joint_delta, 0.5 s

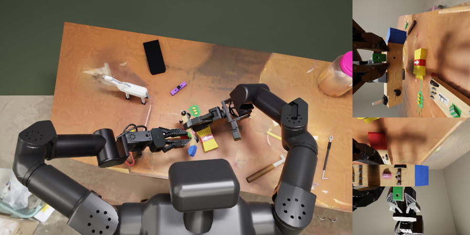R joints -74 -28 106 -55 62 -60 -47, 370 -5 128, -28 91 -30, 1 32 95, 46. L joints -93 59 -137 -123 -117 11 3, 319 4 165, 19 -88 -43, 96 25 -10, 26. Camera 13 58 1315, 32 -1 -95, -1 -100 1

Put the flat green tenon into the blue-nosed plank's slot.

R500498501500502501502454 L468557481477485489534509
